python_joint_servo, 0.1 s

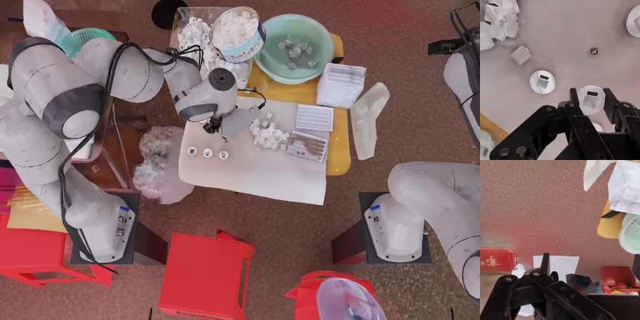R joints -3 -62 -8 -160 -2 127 -10, 352 -524 396, 48 2 -88, -3 100 1, 87. L joints -40 13 -12 -140 21 151 -114, 302 98 57, 9 8 -99, -68 73 0, 32. Camera -265 11 1217, 36 2 -93, 0 -100 -2
right.servo_j([-0.057, -1.090, -0.131, -2.792, -0.041, 2.212, -0.174])
right.gripper.move(0.087)
left.servo_j([-0.695, 0.228, -0.210, -2.437, 0.362, 2.643, -1.992])
left.gripper.move(0.032)

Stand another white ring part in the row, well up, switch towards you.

left.servo_j([-0.679, 0.207, -0.310, -2.455, 0.279, 2.626, -1.765])
left.gripper.move(0.000)
